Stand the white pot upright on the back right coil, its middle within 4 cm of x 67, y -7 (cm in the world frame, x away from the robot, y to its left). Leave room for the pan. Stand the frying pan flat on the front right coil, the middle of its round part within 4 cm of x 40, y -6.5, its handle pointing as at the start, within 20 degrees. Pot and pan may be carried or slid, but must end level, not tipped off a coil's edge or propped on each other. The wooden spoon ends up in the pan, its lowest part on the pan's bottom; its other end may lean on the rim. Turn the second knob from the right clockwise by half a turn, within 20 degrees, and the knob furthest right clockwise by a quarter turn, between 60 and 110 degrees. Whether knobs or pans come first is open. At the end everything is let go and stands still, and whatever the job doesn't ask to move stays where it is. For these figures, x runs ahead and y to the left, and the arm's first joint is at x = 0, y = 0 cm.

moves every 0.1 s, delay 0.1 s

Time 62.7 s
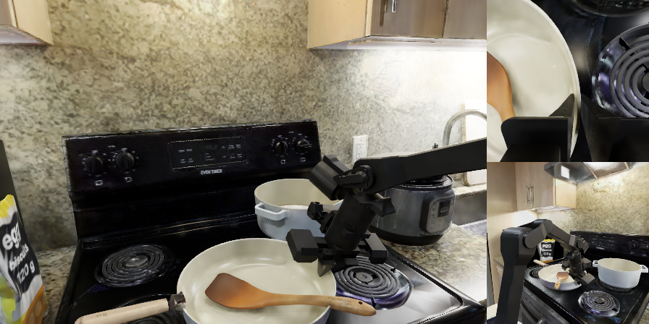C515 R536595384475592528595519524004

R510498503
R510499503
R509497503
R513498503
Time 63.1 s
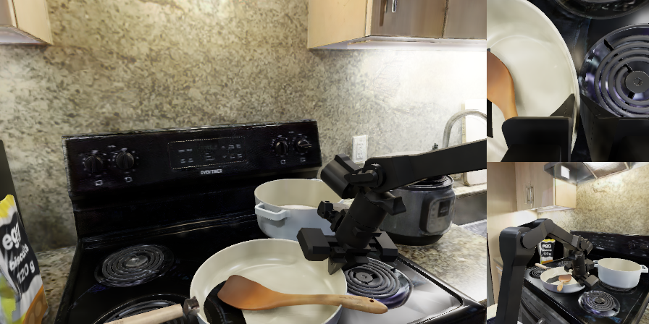C515 R541595385475593528595519523003

R515498504
R514498504
R514498504501500500497
R514497504
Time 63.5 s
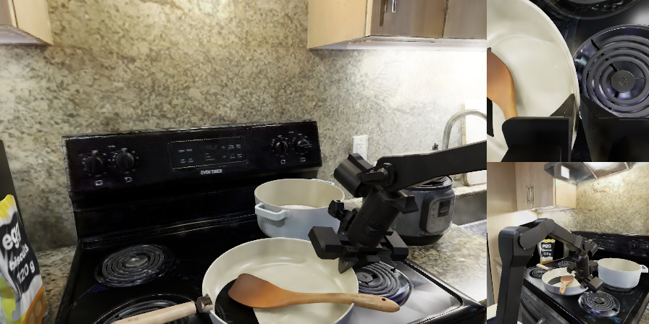C515 R547595386474592528595519524003

R510497504
R511498504
R513499503
R514498504
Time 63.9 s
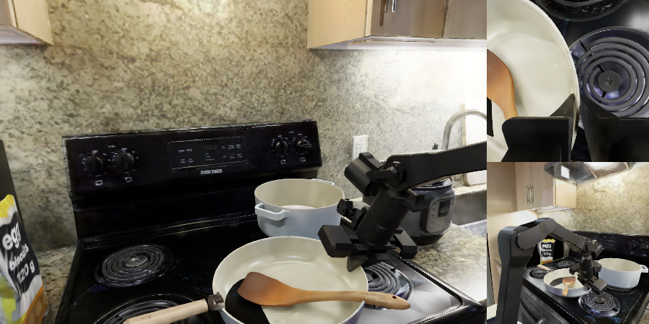C515 R552595387475592529595519524003

R513498504
R514498504
R514498504
R514498504
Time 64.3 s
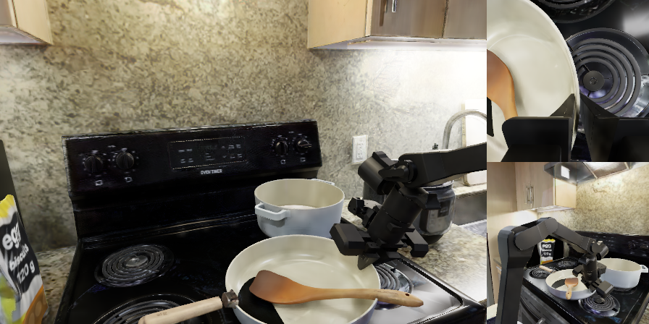C515 R558595389474592529595519524003

R510497503
R511498503
R512498504
R514498504
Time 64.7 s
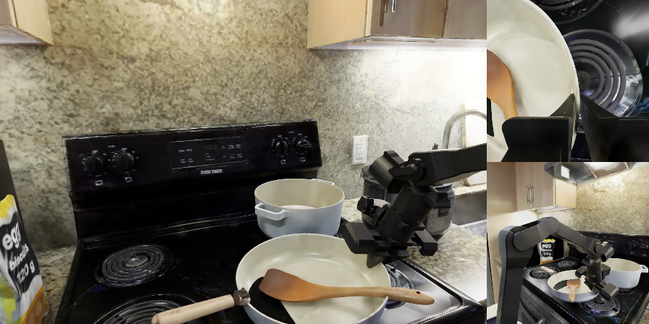C515 R562595390474592529595519524003

R515498504501500499497
R514499504
R515499504
R515500504
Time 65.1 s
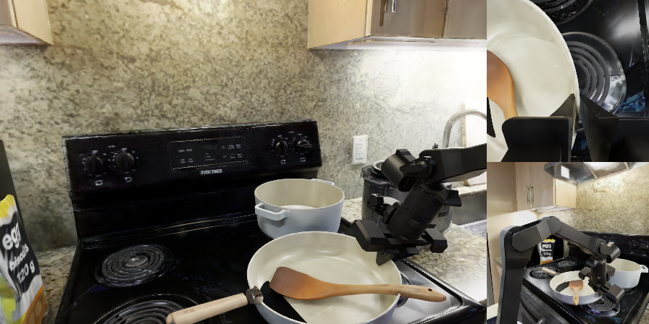C515 R568594391474592529595519524003

R510500503
R510500503
R513502503
R516502503
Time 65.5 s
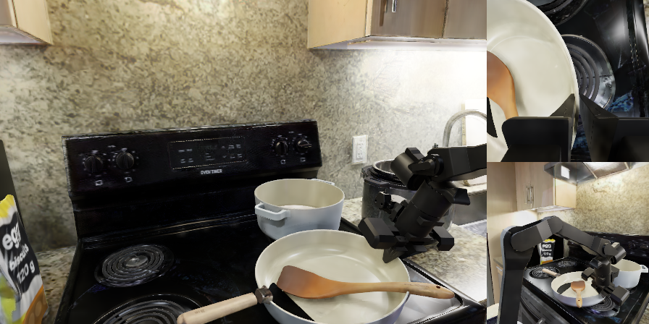C515 R572594392474592530595519525003

R517502504
R516502504
R512502503
R512501503
